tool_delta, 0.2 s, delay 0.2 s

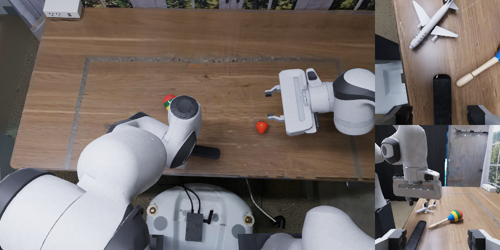R 248 828 372, -95 32 -1, -1 0 100, 63. L -9 938 289, 0 100 0, 18 0 98, 56. Camera 1065, 0 94 35, 100 0 0

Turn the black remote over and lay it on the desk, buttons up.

done
